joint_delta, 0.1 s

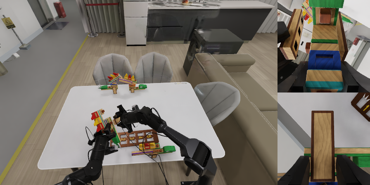R joints 49 106 -105 14 50 97, 312 124 284, 31 64 -70, -68 -36 -64, 31. L joints -58 55 -32 87 56 50, 274 189 287, 98 -2 -21, -8 90 -42, 31. Camera -68 23 907, 69 -3 -72, -5 -100 0

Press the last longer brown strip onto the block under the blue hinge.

R501501501507494500469 L500500500500500500469
